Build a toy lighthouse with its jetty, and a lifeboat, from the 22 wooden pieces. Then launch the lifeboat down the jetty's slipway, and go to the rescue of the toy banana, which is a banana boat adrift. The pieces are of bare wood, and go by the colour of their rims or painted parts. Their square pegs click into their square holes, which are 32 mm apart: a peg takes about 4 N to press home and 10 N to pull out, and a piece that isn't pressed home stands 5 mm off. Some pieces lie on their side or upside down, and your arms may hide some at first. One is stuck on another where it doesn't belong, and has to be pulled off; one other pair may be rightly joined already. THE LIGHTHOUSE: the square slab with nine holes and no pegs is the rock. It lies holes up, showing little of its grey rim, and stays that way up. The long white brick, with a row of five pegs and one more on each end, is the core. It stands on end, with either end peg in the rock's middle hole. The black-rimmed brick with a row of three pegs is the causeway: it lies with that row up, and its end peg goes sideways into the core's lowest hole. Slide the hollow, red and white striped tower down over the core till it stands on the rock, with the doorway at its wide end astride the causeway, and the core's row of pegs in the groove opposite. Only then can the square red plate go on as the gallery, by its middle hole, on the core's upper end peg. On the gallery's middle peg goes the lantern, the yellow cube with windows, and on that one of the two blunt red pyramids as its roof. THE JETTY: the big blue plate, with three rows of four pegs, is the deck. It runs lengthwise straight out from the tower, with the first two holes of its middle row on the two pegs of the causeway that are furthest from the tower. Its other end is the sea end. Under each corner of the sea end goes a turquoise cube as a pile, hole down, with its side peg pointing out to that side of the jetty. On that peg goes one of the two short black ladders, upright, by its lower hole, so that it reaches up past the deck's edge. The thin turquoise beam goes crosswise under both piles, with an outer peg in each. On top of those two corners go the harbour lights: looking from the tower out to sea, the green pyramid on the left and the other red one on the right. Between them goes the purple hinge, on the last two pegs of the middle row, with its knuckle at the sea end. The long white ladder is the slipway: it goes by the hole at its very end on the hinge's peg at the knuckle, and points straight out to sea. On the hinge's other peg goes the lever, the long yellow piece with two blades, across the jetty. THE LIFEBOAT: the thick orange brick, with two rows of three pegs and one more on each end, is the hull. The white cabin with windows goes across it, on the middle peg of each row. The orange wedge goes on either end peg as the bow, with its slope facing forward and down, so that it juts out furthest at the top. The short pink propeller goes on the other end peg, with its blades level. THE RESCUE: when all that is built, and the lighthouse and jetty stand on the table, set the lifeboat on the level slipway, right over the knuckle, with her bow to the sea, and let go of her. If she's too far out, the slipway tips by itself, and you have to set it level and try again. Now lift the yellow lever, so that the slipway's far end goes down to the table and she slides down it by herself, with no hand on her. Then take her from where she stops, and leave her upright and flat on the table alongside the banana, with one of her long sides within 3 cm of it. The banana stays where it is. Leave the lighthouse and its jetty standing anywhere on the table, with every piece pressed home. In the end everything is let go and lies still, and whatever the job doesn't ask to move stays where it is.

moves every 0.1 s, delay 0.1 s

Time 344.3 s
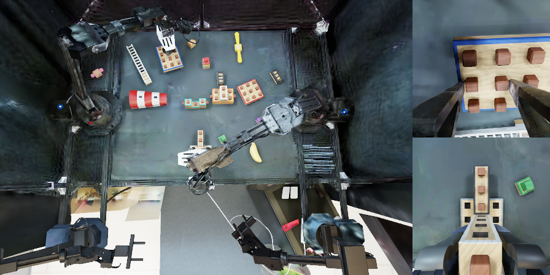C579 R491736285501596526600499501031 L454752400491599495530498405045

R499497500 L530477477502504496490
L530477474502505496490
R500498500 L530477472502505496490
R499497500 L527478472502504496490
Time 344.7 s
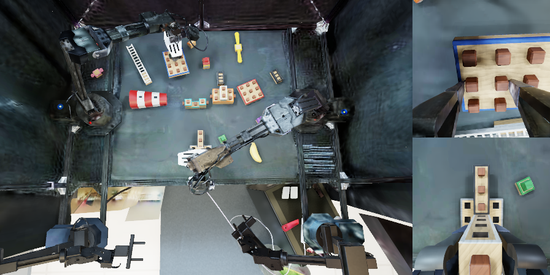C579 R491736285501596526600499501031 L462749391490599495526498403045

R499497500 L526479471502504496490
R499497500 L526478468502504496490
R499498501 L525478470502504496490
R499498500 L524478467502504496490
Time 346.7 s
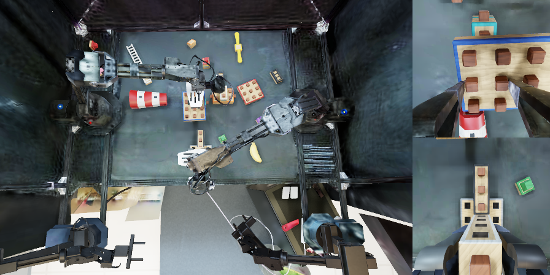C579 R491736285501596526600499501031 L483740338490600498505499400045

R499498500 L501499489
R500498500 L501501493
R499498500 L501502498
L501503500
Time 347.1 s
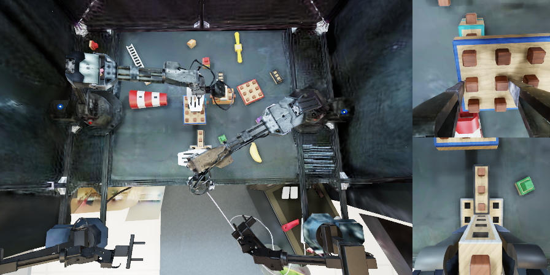C579 R491736285501596526600499501031 L483741335491600498504499400045

R499498501 L501505499
R499497501 L501507499
R499497500 L501505499
R499498501
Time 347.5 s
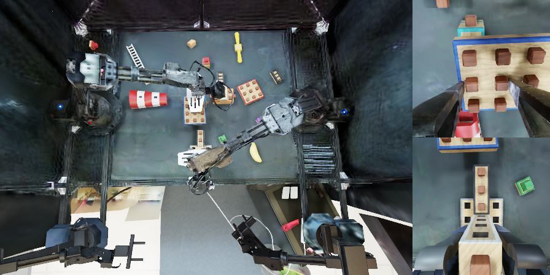C579 R491736285501596526600499501031 L483744335491600498504499400045

R499497501
R499496501
R499497501
R499497500
R499497500 L500498500
R498497501
R499497501 L500498500
R499498501 L499497500
R499497500 L500498500
R499497500 L500498500
R499498501 L501498500
R499497500 L500497500
R499497501 L500497500
R499497500 L501497500
L501497500
L501496500
R499498500 L501497500
R499498500 L500497500
R499498500 L502492500
R499497500 L503486499500500498490
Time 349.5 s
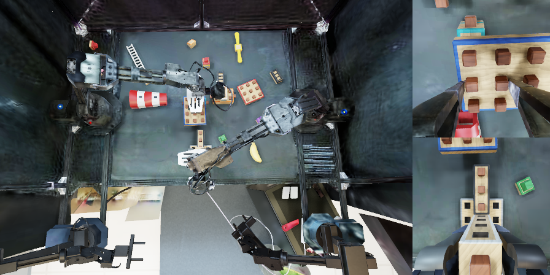C579 R491736285501596526600499501031 L483744335491600498504499400045

R500497500 L503490500500502498490
R499498501 L504495500500502498490
R499498501 L503498499500503498490
R499497501 L503499500500503498490
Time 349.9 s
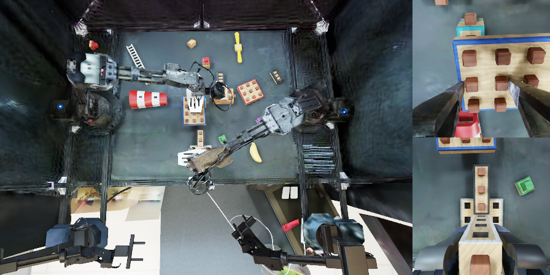C579 R491736285501596526600499501031 L483744335491600498504499400045

R499497501 L502499500
R499497500 L501500500
R499497501 L500501500
R499497501 L501501500
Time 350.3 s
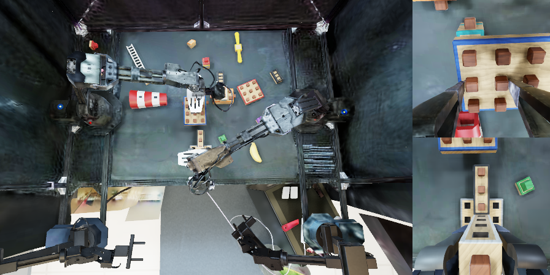C579 R491736285501596526600499501031 L483744335492600499502499400045

R499498501 L500502500
R500497500 L500502499
R499498500 L501502499
R499497501 L501503500
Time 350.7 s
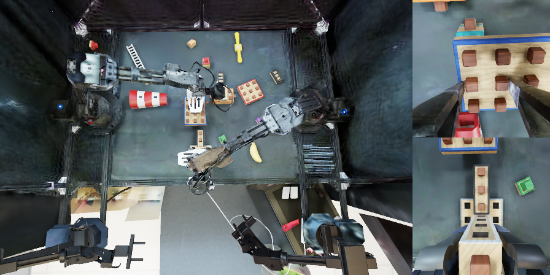C579 R491736285501596526600499501031 L483745335493600499502499400045

R499498500 L501503499
R499498501 L500503500
R499498500
R499497501
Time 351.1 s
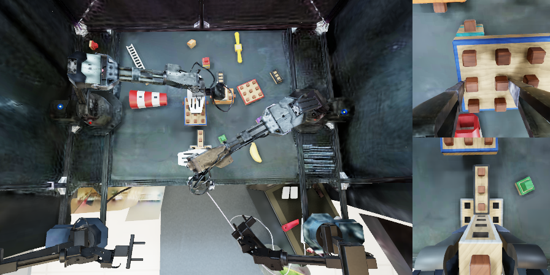C579 R491736285501596526600499501031 L484746335493600499502499400045

R500498501
R499498500
R499497500
R500497500
R499497501
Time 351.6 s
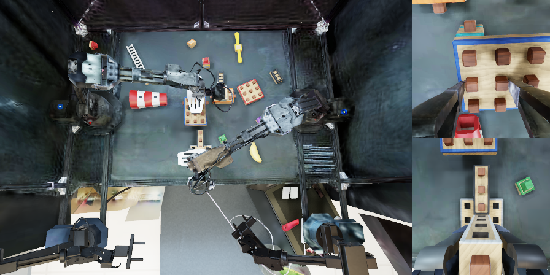C579 R491735285501596526600499501031 L484746335492600499501499400045

hold
R499497500
R499498500
R499498501
R499497500
R499496501
R499498501
R499497501
R499498501
hold
R499497500
R500498500
R500498500
R499498500
R499497501
R499497501
R499496500
R499498500
R500497500
R499498501
R499498500
R499498501
R499497500
R500498501
hold
R500497500
R499498501
hold
R500498500
R499498501
R499497500
hold
R499498501 L498507500500500501490
R499498501 L495514500500500503490
R500498500 L496513501
R499498500 L494515500500500504490
R499497501 L492519500500500505490
L492517500500500505490
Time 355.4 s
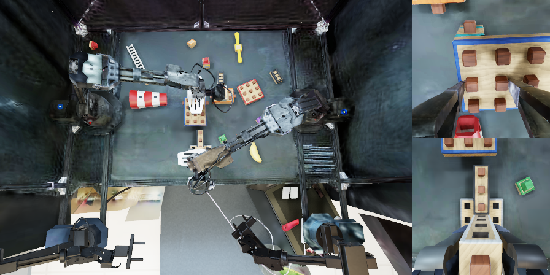C579 R491735285501596526600499501031 L483747335492600499501499400045

L494513500500500504490
R499498501 L494513500500500504490
R499498502 L493514500500500504490
L493514500500500504490
L494514499500501504490
R500499498 L494514500500500504490
L494513499500500504490
L498505500500500501490
L502497501500500499490
R501498499
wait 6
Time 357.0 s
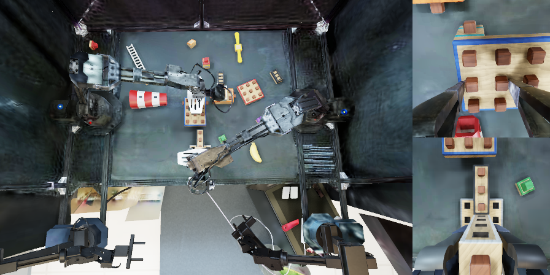C579 R491735285501597526600499501031 L483747335492600499501499400045

hold
hold
hold
L497505500500500501490
L496511500500500503490
L493516501500500505490
L491519501500500505490
L491519501500500505490
L492518500500500505490
L492517500500500505490
L492517500500500505490
L492516501500500504490
L492518501500500505490
L492517501500500505490
L492517500500500505490
L497507501500500502490
L502498501500500499490
hold
hold
hold
hold
hold
hold
L499503501
L500501500
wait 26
L501486500500500499490
L502472501500500498490
L501466487
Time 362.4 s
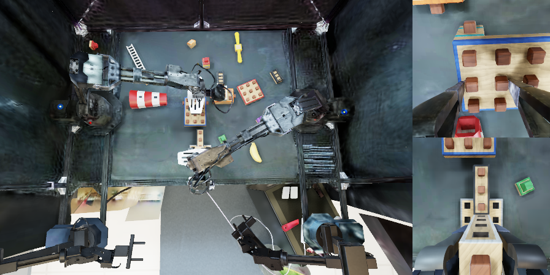C579 R491735285501597526600499501031 L483746335491600499500499400045

L499463474
L498469474
L495477469
R500502500 L493484467500500499490
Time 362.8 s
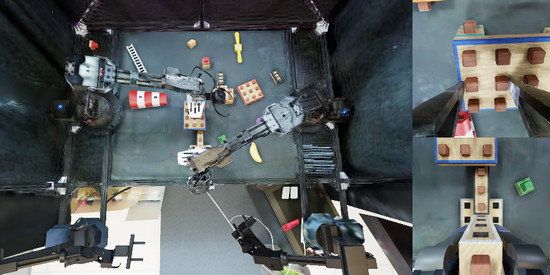C579 R491735285501597526600499501031 L483740327492600499500499400045

L492487467
L493488476
L493488481
L492489485
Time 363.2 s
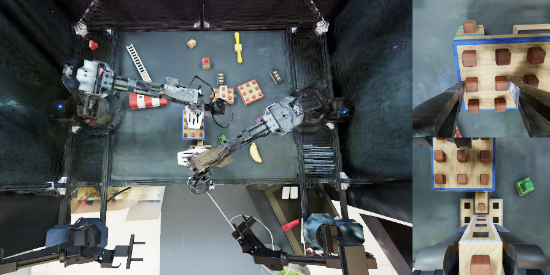C579 R491735285501597526600499501031 L482739318492600499499499400045

L492490486499498499490
L493490486
L493490488
L494489489
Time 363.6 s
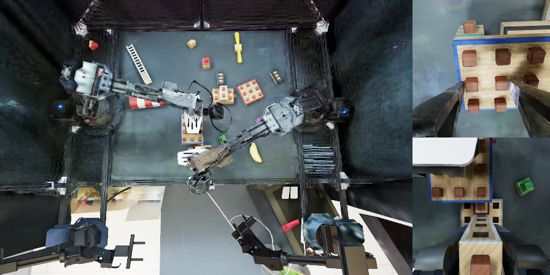C579 R491735285501597526600499501031 L481739313491600499501499400045

L495489491
L495490491
L494490491
L494490493
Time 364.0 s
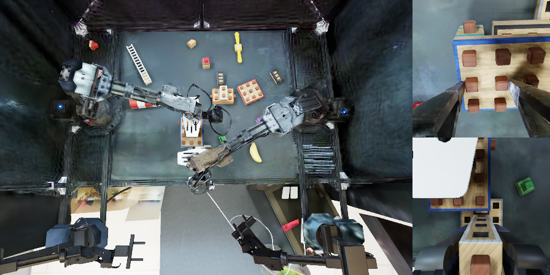C579 R491734285500597526600499501031 L480739310491600499501499400045

L495491496
R500502500 L497490500
R500502499 L497489500
L497491500
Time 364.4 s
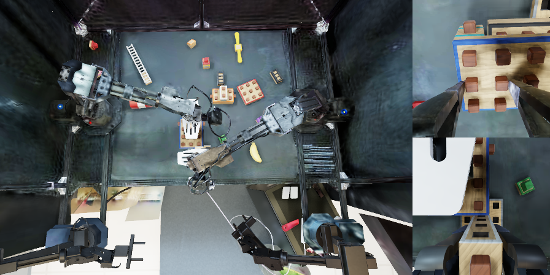C579 R491734285500597526600499501031 L480739309492600499501499400045

L498493500
R500502499 L497495501
R501502499 L498494500
L497493500
R501502500 L498494500
L498495500
R501502500 L498494499
R501503501 L498493500
R500502500 L499493500
R501502500 L498494500
R501503500 L498494499
L498494500
L498494500
L499493500
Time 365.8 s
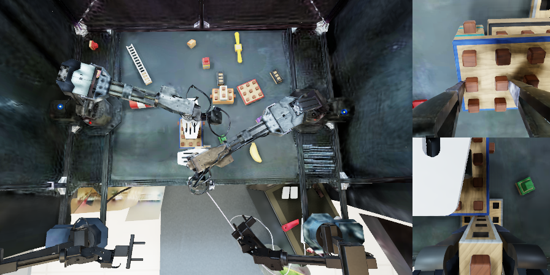C579 R491734285500597526600500501031 L479738309492600499501499400045

R501502500 L498495500
L498497499
R501502500
hold
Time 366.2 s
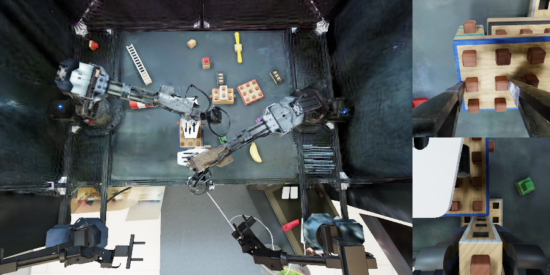C579 R491734285500597526600500501031 L479737309493600498501498400045

hold
R500502501
hold
hold
hold
R500502501
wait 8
L513501509
L521501516501501501490
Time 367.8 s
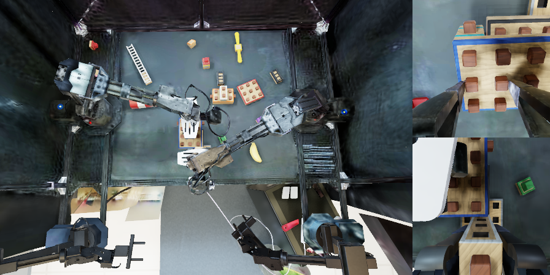C579 R491735285501597526600499501031 L479736309493600498501498400045

L526504519
L522505518
L516511513
R500498501 L513514510
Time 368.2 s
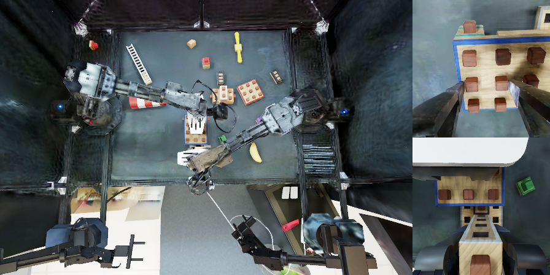C579 R491735285501597526600499501031 L485737314492600499501499400045

L511516508
L510514507
L507511506
L505512505500500501490
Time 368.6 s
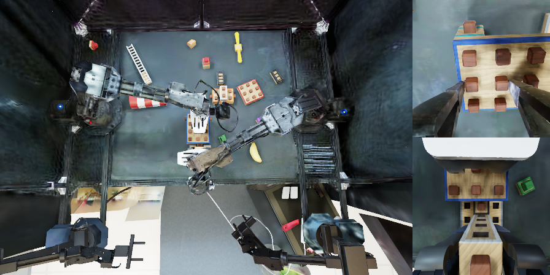C579 R491735285501597526600499501031 L487740315492600499500499400045

L503514505
L501515505
L501515505
L500514505
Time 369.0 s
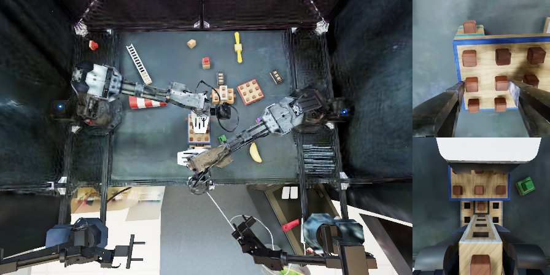C579 R491735285501597526600499501031 L488741315493600499500499400045

L499513505500500503490
L500510504
L499510504
L500509505
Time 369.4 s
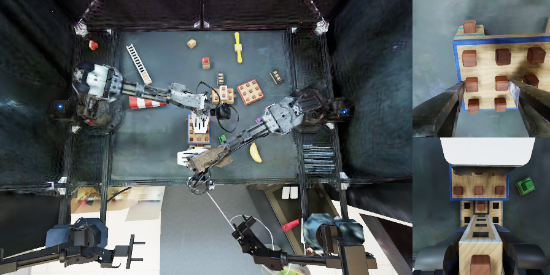C579 R491735285501597526600499501031 L488743315492600499500499400045

L500508504
L500508504
L500508503
L501507505
L500508504
L501507504
L501507505
L501507504
L500509504
L501507504
L501507504
L501507504
L502510505501499501490
L502514505501498501490
L502513504
L501513504
L500512504
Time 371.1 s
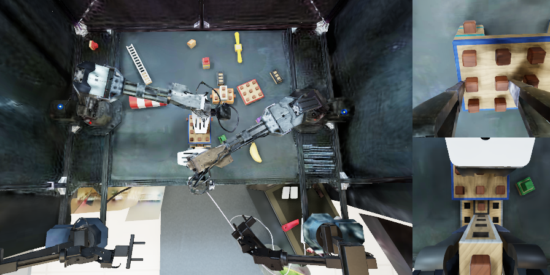C579 R491735285501596526600499501031 L488744315493600499501499400045

L499512503
L499512505
L499514504
L499514504
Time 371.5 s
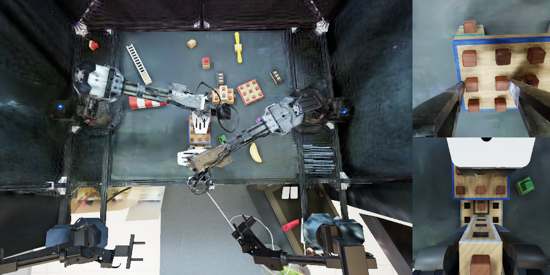C579 R491735285501597526600499501031 L489744315493600499501499400045

L498515503
R498499501 L498516503500499502490
R498499502 L499516503
R499499501 L499514503
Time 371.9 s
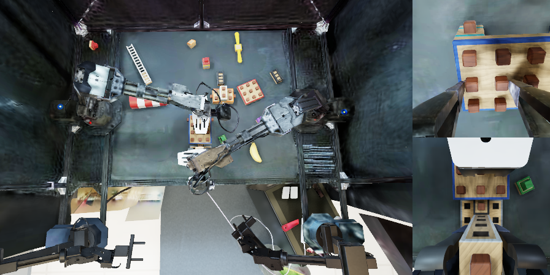C579 R491735285501597526600499501031 L489745315494600498501498400045

L499513504
L498513504500500503490
L498513504501500503490
L498513503501500503490
L498513504501500503490
L498513505501500503490
L499512504
L499513505
L499512504
L498513504501500503490
L498513504
L499512504
L499513505
L498513504
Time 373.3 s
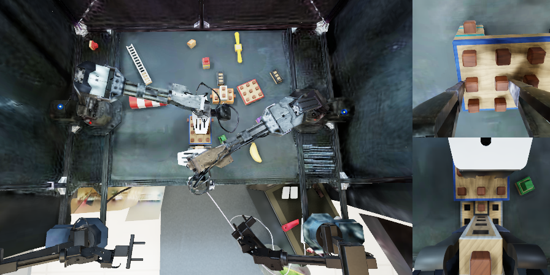C579 R491735285501597526600499501031 L489745315494600498501498400045

L498513504501500503490
L498513505501500503490
L501501504500500501490
L503490503500500500490
L503493504501500502490
L502497505502500503490
L502504505501500503490
R501504498 L501510504
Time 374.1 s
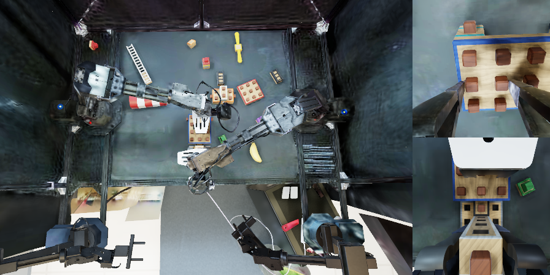C579 R491734286500596526600500501031 L488743315491600499501499400045

R500503500 L502512504
R500503499 L501510504
R500502499 L500510503
R500504500 L500510504
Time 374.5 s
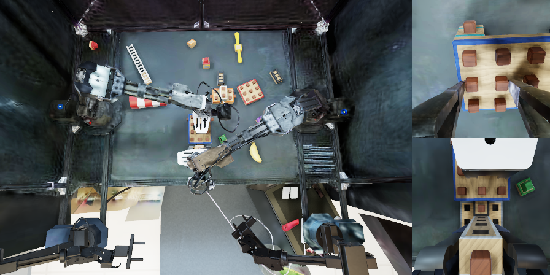C579 R491734285500596526600500501031 L489743315492600499501499400045

R500503499 L500508503
R500503499 L500509504
R500503499 L500509504
R501504500 L500509503
R500503499 L500509504
R501503499 L499509504
R500503499 L499509504
R500503500 L500507503
R500504500 L500506503
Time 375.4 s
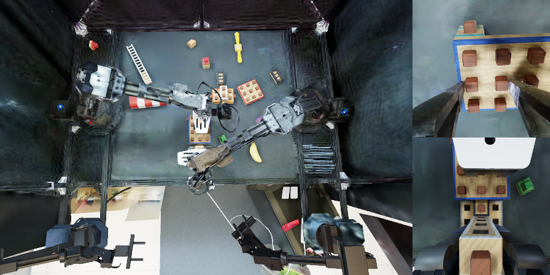C579 R491734285500597526600500501031 L489744315491600499501499400045

R500504499 L500505503
R500502500 L500505503
R500503499 L500505503
R500503499 L500505503
R500503499 L500505503
R500503499 L500504503
R500503499 L500505502
R500503500 L500504503
R500504500 L500505503
R500503499 L499505502
R500503500 L500505503
R500502500 L501504502
R500503500 L500505503
R500503500 L500505503
R500503499 L500505503
R500505500 L500506503
R501507499 L500508503
R500508500 L500511503
R501510499 L500512503
R501508499 L500510503
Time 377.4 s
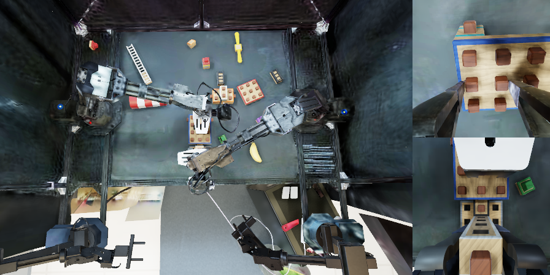C579 R491735285500597526600500501031 L488746315491600499501499400045

R501507500 L500508504
R501506500 L500506503
R501505499 L500506504
R501505500 L500506503
R501506500 L500506504
R501506500 L500506503
R501506500 L500507504
R501505500 L500506503
R500505500 L499506503
R501505499 L500506504
R501504500 L501505504
R501505499 L500506503
R500504501 L499506503
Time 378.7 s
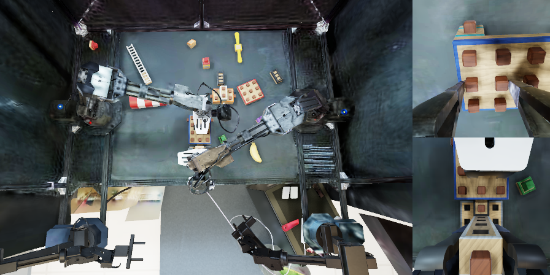C579 R491735285500597526600500501031 L489747315491600499501499400045

R501507499 L499505503
R500504500 L500504503
R501505500 L499504502
R500505500 L500503502
R501505500 L500503504
R500505501 L500502503
R501504500 L499504503
R501505500 L500502502
R500505501 L500502502
R500505500 L500502503
R501505499 L500502503
R501505500 L499503503
R501505499 L499503503
R500504500 L500502503
R500505501 L500502503
R501506500 L499502502
R501506499 L500503503
R501504500 L500502502
R500504500 L499503502
R502513500500500498490 L497509501503500503490
R504521501501500496490 L494515501505499504490
R504520500501500496490 L494515500505499504490
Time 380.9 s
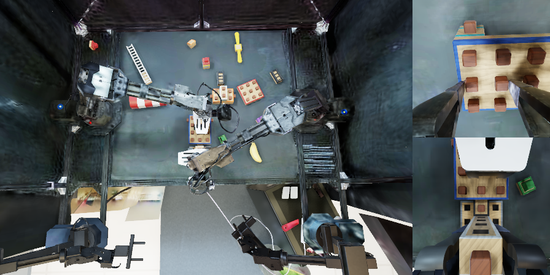C579 R491735285500597526600500501031 L488747315491600499501499400045

R504521500501500495490 L493517500504500505490
R503520501501500496490 L491522500503500506490
R504520501501500495490 L491522499503500506490
R503520501501500496490 L492521500503500506490
R504521500501500495490 L492520500503500506490
R503520500501500496490 L492520500503500506490
R503520500501500495490 L491520499502500505490
R503521501501500495490 L491521499503500506490
R503521501501500495490 L491522500503500506490
R503521501501500495490 L491521500503500506490
R504519500501500496490 L493517500503500504490
R503517500501500496490 L495514499503500503490
R502515500501500497490 L496512500502500503490
R502515500501500497490 L498508500502500502490
R502513500501500497490 L499507500
R501513501 L500503500502500500490
R501512500 L501503500
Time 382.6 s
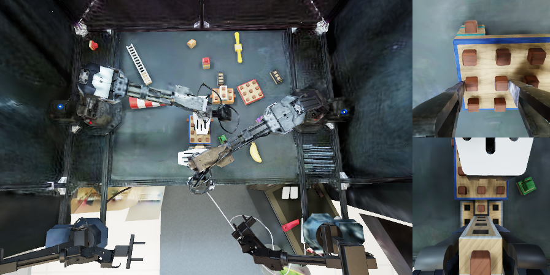C579 R491735285500597526600500501031 L488747315490600500501500400045

R501512500 L499504500
R501513500 L500504500
R501513500 L500504500
R501512500 L499505499
R501512501 L500505500
R501512499 L499504500
R501513501 L500504500
R501512500 L500504500
R501513500 L501504500
R501512500 L500504500
R501513500 L500503499
R502513499 L500505500
R501512500 L500504500
R501513500 L500503499
R500512500 L500504499
R500512500 L500504501
R501513501 L500504500
R501512501 L499504500
R501513501 L500504501
R501513499 L499504500
R501514500 L500503500
R501512501 L500503500
R501511500 L499504500
R501513500 L500503500
R501512500 L500505500
R501511500 L500505500
R500512502 L500504500
R501512500 L500504500
R501512500 L499504500
R501513500 L500504500
R501512500 L500504500
R502513500 L500504499
R501513500 L500504500
R501512500 L500505500
R501512501 L500504500
R501512500 L500504500
R500511500 L500504500
R501512500 L500504500
R501513501 L500504500
R502513500 L500504500
R501513500501500498517 L500504500502500500514
R501513499501499498517 L500503499502500500510
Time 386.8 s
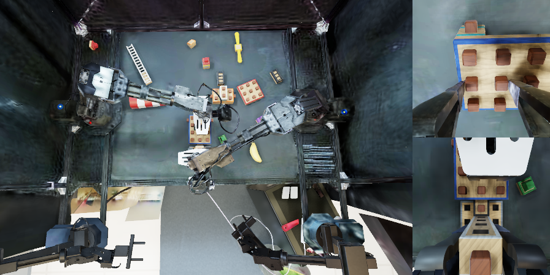C579 R491735285500597526600500501034 L489747315490600501501501400047

R502512500501500497513 L500504500502500501507
R502512501501500497500 L499505495
R502512500 L499505495
R502513499 L499504496
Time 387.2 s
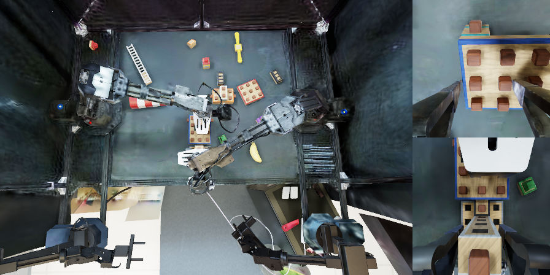C579 R491735285499597526600500501047 L489747316490600502501502400054

R502511500 L499504495
R501497496501499498500 L500492496499500500500
R500482490501497499500 L501478496
R499472489501498499500 L503474502498498495500
R500471489501499499500 L507474506497497490500
R500479492 L509475508497497488500
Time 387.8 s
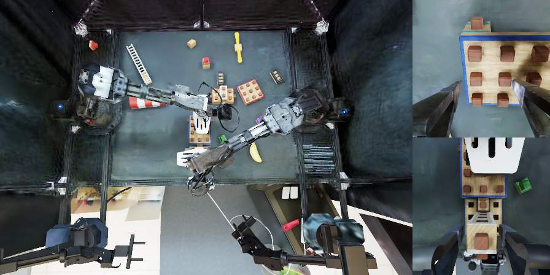C579 R491724283498597526600502501047 L489744317492600501502501400054

R500482499499501500507 L508478513498496485500
R500482504498502502507 L508483513498497482500
R499476508497503504500 L508484514498497479500
R499469511496504505500 L507485515497496478500
